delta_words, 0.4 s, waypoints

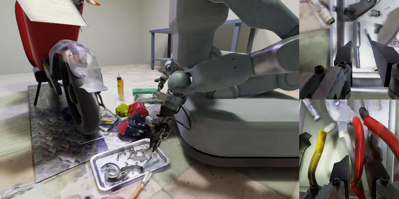R 73 441 1421, -38 92 -2, -9 -2 100, 18. L 11 409 540, -37 91 -20, -49 0 87, 23. Camera 497, 0 33 94, 100 0 0

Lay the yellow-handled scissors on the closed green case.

R left 35 up 38 away 72 tipnear 6 cw 18 tipleft 2 close 18 L right 0 close 1
